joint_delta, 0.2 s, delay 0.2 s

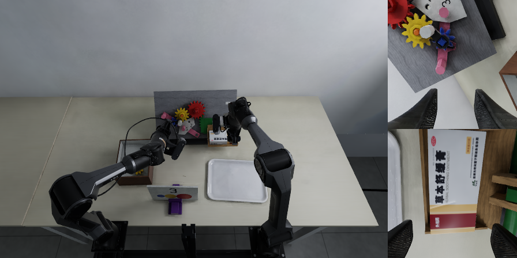R joints 26 117 -96 -3 66 -72, 423 -175 137, 18 -1 -98, 98 4 18, 81. L joints -49 88 -60 55 45 37, 350 117 224, 76 4 -65, -59 46 -66, 39. Camera -168 -41 1030, 56 3 -83, 4 -100 -1

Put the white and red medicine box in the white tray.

R495536545499414499501 L500500500500500500501
